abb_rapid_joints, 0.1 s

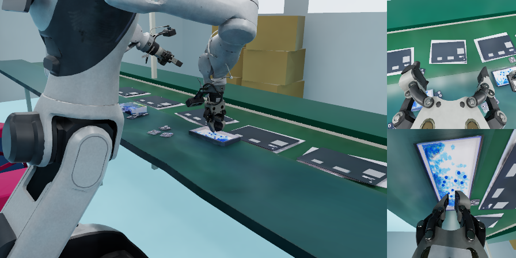R joints -6 -66 -23 -82 -24 -21 60, 392 -102 33, 0 0 -100, 100 0 0, 14. L joints 89 -85 -94 -127 79 -8 -63, 460 246 239, 82 -12 -56, -15 -99 -1, 121. Camera -422 -1025 428, 58 75 -30, 79 -61 0
T_ROB_R: MoveAbsJ [-5.8,-66.2,-22.6,-82.2,-24.0,-20.9,60.4], vmax, fine, tool0;
T_ROB_R: g_MoveTo 13.7;
T_ROB_L: MoveAbsJ [88.9,-85.1,-93.8,-126.9,78.5,-7.6,-63.1], vmax, fine, tool0;
T_ROB_L: g_MoveTo 120.6;

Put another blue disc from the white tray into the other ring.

T_ROB_R: MoveAbsJ [-6.4,-66.6,-22.9,-81.2,-24.7,-21.0,59.5], vmax, fine, tool0;
T_ROB_R: g_MoveTo 13.5;
